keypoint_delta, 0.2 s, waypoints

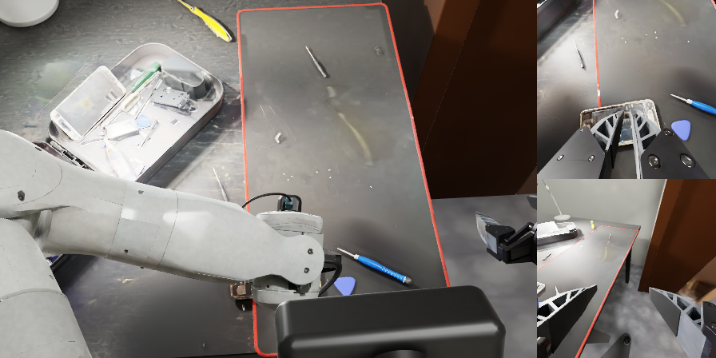R 339 780 415, -29 58 76, 94 2 35, 80. L 26 865 383, 4 91 42, 100 0 -8, 9. Camera 910, 0 86 52, 100 0 0

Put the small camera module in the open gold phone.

L495501497495499501504499500
